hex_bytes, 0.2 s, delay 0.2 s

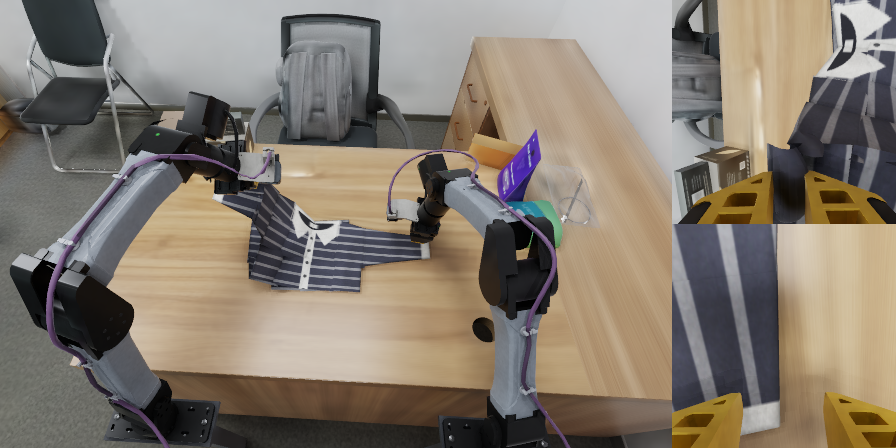R 214 777 538, -13 97 20, 16 -17 97, 37. L -175 553 523, 34 79 51, -3 55 -83, 11. Camera 818, 0 81 58, 100 0 0

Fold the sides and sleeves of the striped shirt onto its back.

8007FE7FC80080080098E800800800800800800FFF
